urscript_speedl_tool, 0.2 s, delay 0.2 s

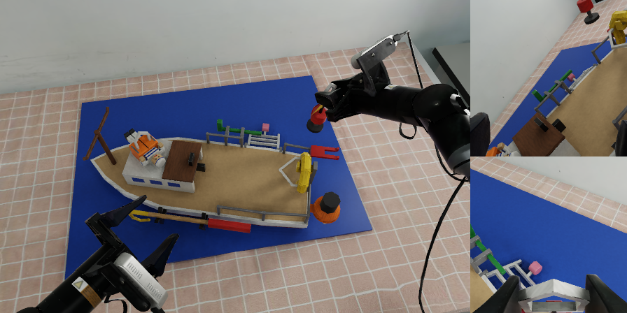R 187 510 475, -51 56 66, 78 -4 63, 37. L -132 537 214, 56 20 80, 58 60 -56, 77. Camera 779, 0 84 54, 100 0 0

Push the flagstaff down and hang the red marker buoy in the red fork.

speedl(in_tool([-0.131, 0.026, -0.064, -0.14, -0.15, 0.21]), a=5) # right
rq_move(255) # right
speedl(in_tool([0.000, 0.000, 0.000, 0.00, 0.00, 0.00]), a=5) # left
rq_move(58) # left
